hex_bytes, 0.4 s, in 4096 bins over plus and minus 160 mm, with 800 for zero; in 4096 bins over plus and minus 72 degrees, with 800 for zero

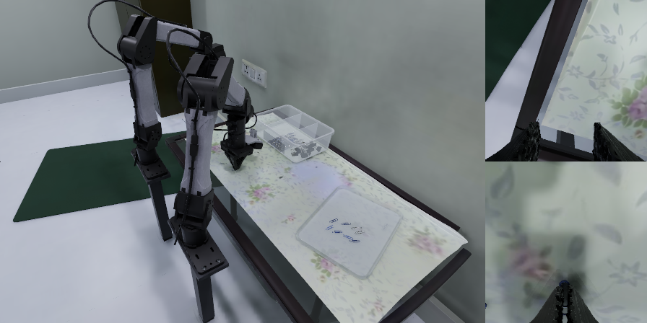R -19 618 808, -1 100 -2, 64 -1 -77, 5. L -145 506 1057, 0 100 0, 78 0 -62, 36. Camera 631, 0 59 80, 100 0 0

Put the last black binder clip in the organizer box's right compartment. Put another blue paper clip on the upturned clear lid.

854A6D570836844885FFF8008008008008008009F6
